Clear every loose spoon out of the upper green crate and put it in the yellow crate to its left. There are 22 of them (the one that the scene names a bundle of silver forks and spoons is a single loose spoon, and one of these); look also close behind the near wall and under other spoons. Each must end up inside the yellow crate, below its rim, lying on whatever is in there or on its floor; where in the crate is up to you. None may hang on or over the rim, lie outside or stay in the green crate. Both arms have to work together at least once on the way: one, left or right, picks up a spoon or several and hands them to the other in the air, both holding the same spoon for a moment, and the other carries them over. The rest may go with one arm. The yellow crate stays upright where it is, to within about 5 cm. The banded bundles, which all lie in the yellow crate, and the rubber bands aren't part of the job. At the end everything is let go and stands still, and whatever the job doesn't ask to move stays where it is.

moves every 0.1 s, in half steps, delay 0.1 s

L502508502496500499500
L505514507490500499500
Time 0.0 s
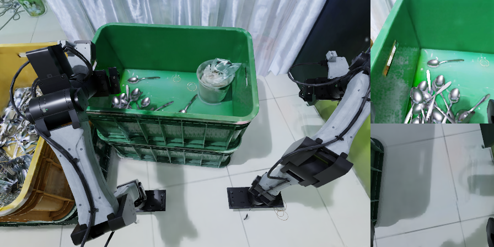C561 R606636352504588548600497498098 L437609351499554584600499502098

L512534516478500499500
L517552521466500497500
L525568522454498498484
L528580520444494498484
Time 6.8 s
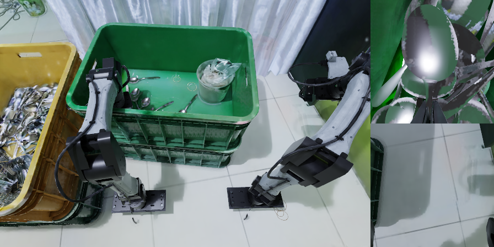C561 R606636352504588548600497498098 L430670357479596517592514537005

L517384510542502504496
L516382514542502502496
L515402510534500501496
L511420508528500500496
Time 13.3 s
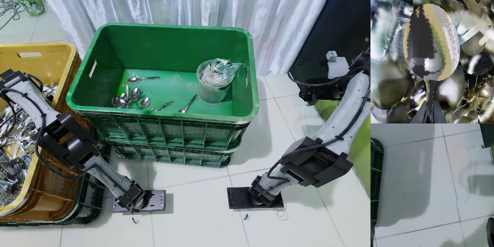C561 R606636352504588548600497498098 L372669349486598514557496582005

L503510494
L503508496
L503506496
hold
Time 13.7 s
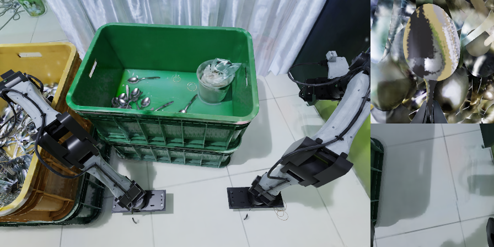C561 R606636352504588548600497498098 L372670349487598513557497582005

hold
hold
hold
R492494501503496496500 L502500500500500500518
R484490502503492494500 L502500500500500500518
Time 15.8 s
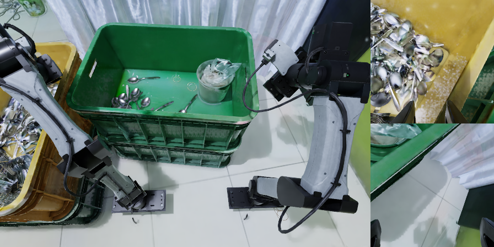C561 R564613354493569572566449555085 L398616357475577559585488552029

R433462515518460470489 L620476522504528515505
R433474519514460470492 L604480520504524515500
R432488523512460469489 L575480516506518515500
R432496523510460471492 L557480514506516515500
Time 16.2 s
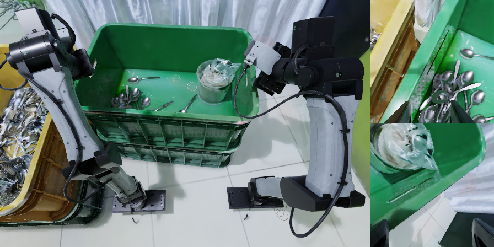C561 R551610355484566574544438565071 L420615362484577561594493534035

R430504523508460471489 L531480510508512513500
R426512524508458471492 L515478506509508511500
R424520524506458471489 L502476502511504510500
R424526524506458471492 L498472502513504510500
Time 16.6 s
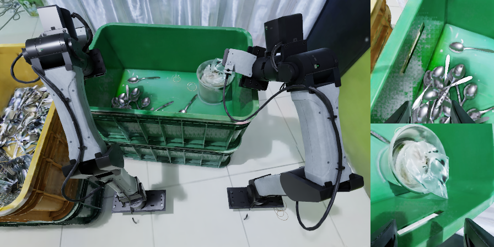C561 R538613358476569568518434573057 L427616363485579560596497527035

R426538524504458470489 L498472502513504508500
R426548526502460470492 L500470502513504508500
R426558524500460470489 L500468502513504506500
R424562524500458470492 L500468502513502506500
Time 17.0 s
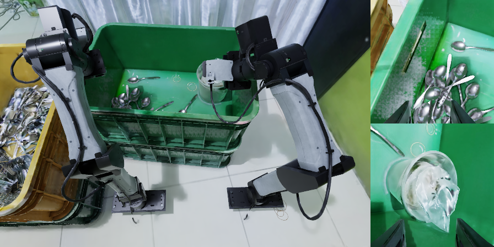C561 R526620360471574561492435575043 L427616363484579559596498527035

R426566522500458470489 L500470502513502506500
R428570523500458470492 L500474502512502504500
R431574521500456470490 L500482502508502503500
R431578519500456470494 L499492504
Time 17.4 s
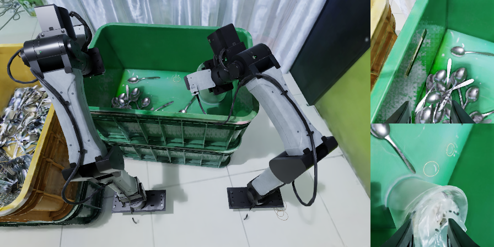C561 R514632362470580551466441573029 L427613363483575563596499526035

R436584513500456470500 L499500504
R438590508500454470500 L499506504
R455588504500456472500 L499506504
R467584504500458474500 L499508504
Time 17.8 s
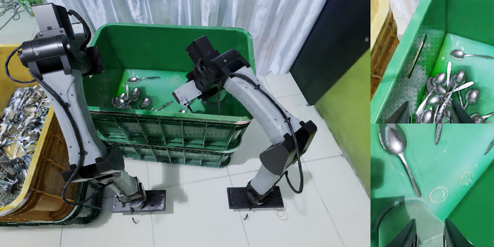C561 R504646363472586542442450564025 L426612363483574565597500526035

R483570504499464478500 L499508504
R494560503501468480500 L499508504
R498546500500474486500 L500508502
R500536498500480488500 L500506502
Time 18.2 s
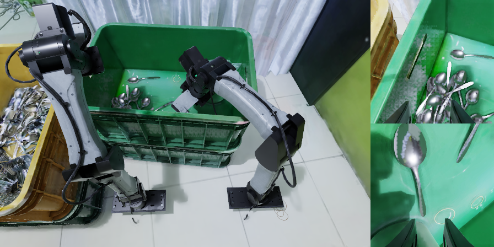C561 R502657364475590536427458554025 L426612363483574565597500526035

R500522500499486492500
R500516500499492496500
R500514498499494496500
R500514498
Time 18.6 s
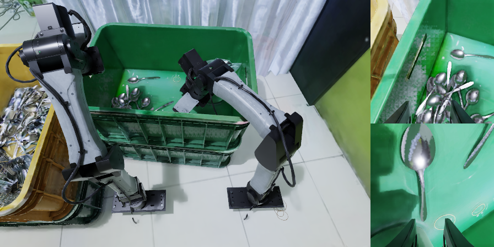C561 R502659364476590535423460549025 L426612363483575564597500526035

R501512496
R503512496
R501510496
R500508498
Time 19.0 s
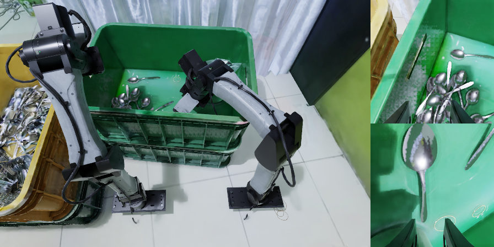C561 R502660364476591535422461548025 L426612363483575564597500526035

R500504500
hold
hold
hold
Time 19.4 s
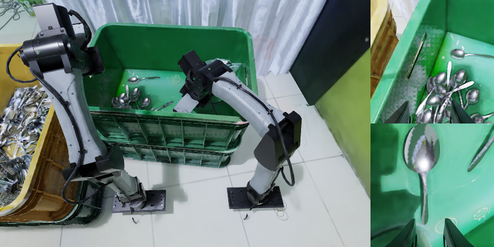C561 R502661364476591534421462548025 L426613363483575564597500526035

hold
R498516502496500501500
R495532505492500503500
R491550509488498502500
R488558515488498500500
R488550515490498499500
R490540511492500499500
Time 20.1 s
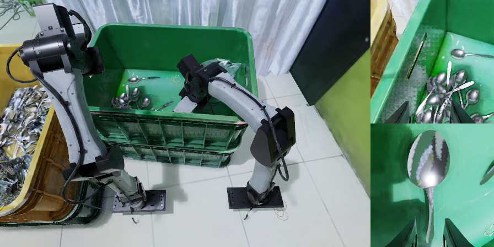C561 R501669364477593527420466550025 L426613363483575564597500526035

R491530509494500499500
R491526509496500499500
R495522507496500499500
R495518505496500499500
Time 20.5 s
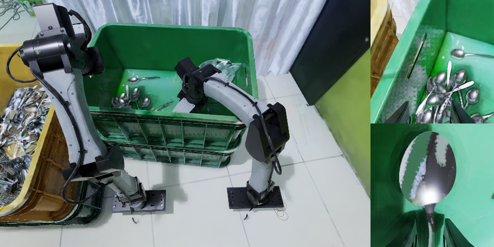C561 R499673366478594525420468551025 L426613363483575564597500526035

R497520504494500497492
R497522504494500497492
R495520503496500497488
R497520504496500497492
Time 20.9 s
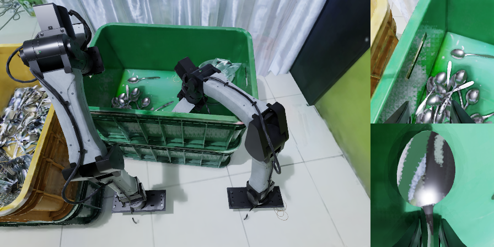C561 R499674366478595524420468551016 L426613363483575564597500526035

R497520504496500497492
R498520502
R498518502496500499494
R500516500496500499495
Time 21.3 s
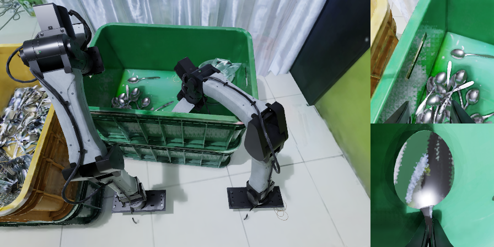C561 R499674366478594524420468551005 L426613363483575564597500526035

R502502498498500500500
R505486497502500502500
R503468496505500505496
R503450494511500510496
R494418499518500515496
R485388504525500522496
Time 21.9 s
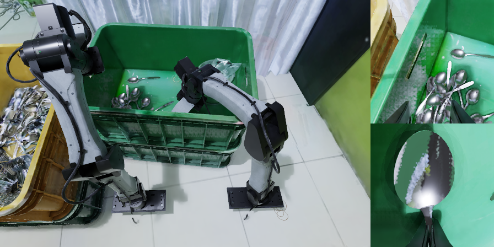C561 R499674366477594525420467550004 L426613363483575564597500526035

R477362509531500526496
R472344514534502531496
R477356509530500528496
R482376500525500524496
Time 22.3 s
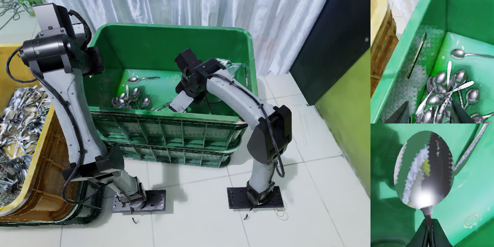C561 R496662370470589535423456546004 L426613363483575564597500526035

R491404493520502519496
R495422489516502514496
R499432490512502514496
R499436492513502512496
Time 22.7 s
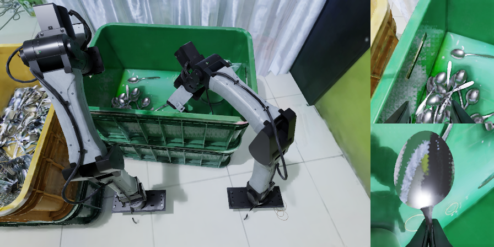C561 R494655370466586538425451543004 L426613363483575564597500526035

R501438492513502512496
R501438492513502512496
R501440492513502512496
R501440492513502512496
R501444494511502512496
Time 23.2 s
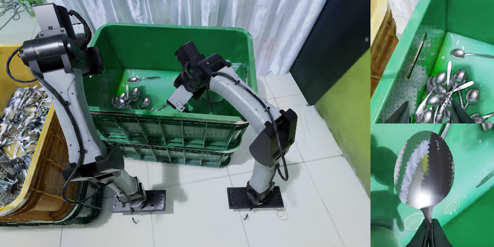C561 R494653370465585540425449543004 L426613363483575564597500526035

R499462496507502509496
R496486499
R496508499
R496512501
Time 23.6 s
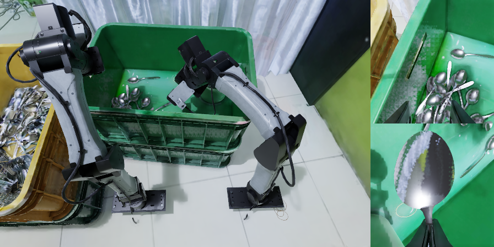C561 R495646369462581544428444541004 L426613363483575564597500526035

R498512502
R498512502
R498512502
R500512502
R500510502
R500510502
R500510502
R500508502
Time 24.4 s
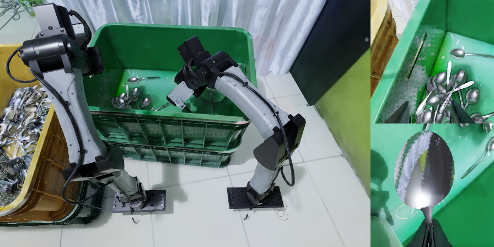C561 R494647369461581544428444541004 L426613363483575564597500526035

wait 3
R498502498498504502496
R496500497493506505496
R491500495486514512496
R487498490481520520496
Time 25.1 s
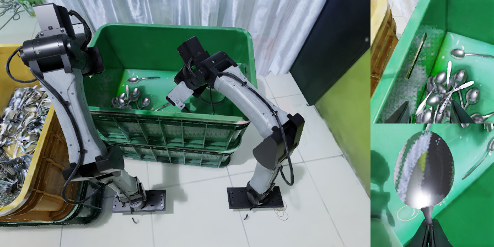C561 R494647369461582543430444544004 L426613363483575564597500526035

R484490488474530527496
R480482485469536534496
R478476485463542537496
R480476485460544539496
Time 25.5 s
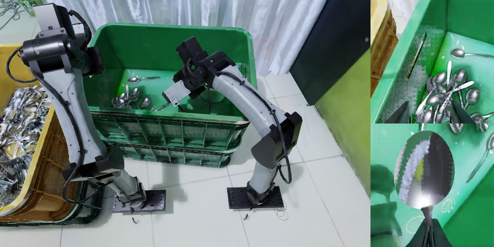C561 R491648367458582538443443559004 L426613363483575564597500526035

R484474488458546539496
R488474486456546539496
R491472489456548539496
R495470493454548538496
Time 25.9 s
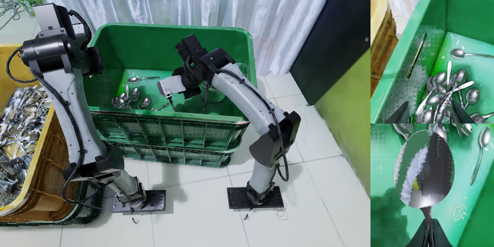C561 R488645365451581532467449580004 L426613363483575564597500526035

R499468494454548538496
R499464494454548538496
R501464494454548538496 L512502498500504498500
R503460494454546538496 L525504497501508496500
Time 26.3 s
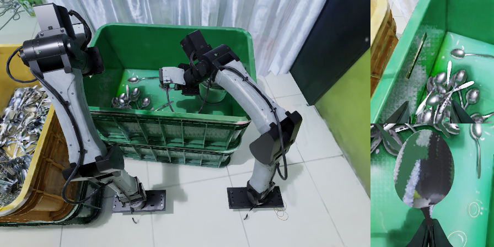C561 R488643365445579527495465594004 L426613363483575564597500526035

R505454497454546538496 L555510493501518490500
R506450497454546538496 L580504489506526485500
R508446497456546539496 L613502483511536477500
R511446495454546538496 L631498485514542472500
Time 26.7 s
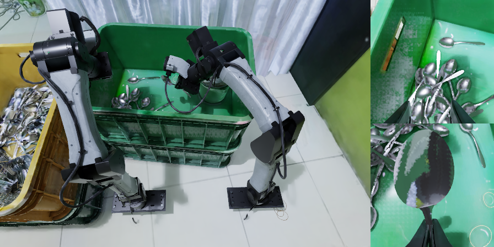C561 R489640366439576523522488597004 L434618362493579561598496517035

R515442496456546539496 L639500487514546470500
R517438496456544539496 L639500491512546467500
R519432496458544539496 L632500494511544467500
R521426495460544539496 L626496493511542467500
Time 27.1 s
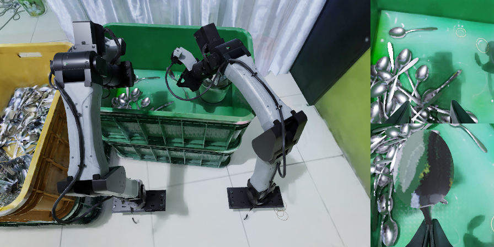C561 R491638367434572520545517588004 L456622359518578560598483493035

R521422495462544539496 L618492492511540467500
R523420495464542540496 L612490489510538469500
R521426497467538536496 L607486488510536469500
R520436499469534532496 L601484487508534471500
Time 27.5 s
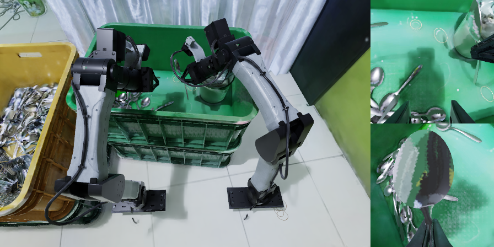C561 R494632368428567521559542569004 L474626356540575553591470473035

R514444498474528529496 L592484488508532473500
R512446498480524526496 L588486492507530475500
R511446495489518521496 L581492497507526477500
R511450493496514518496 L575494500507522479500
